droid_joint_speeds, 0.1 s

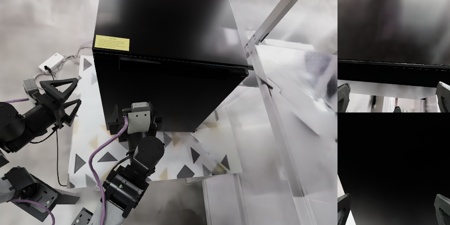R joints -1 61 54 -3 -41 -9, 341 -49 369, 76 64 -13, 65 -76 5, 89. L joints -15 39 48 -17 -11 -92, 284 103 375, 99 -9 -13, 13 0 99, 88. Camera 115 -163 871, 48 4 -88, 47 -85 22

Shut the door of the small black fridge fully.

[0.01, -0.02, 0.00, -0.02, 0.05, 0.00, 0.00, 0.00, 0.00, 0.00, 0.00, 0.00, 0.00, 0.00]
